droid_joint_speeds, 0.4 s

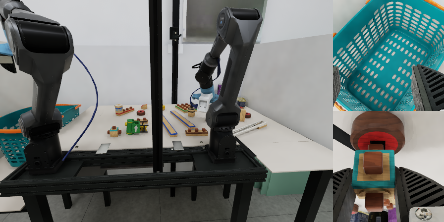R joints 5 76 -29 -53 30 -94, 286 -357 63, 47 -36 -81, 61 79 0, 31. L joints 42 44 -56 -9 59 10, 195 426 279, 61 42 -68, 57 -82 0, 59. Camera -494 -54 318, 95 -8 -31, -9 -100 0

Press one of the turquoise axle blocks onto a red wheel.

[-0.02, 0.03, 0.03, -0.09, -0.05, 0.08, 1.00, 0.00, 0.00, 0.00, 0.00, 0.00, 0.00, 0.37]
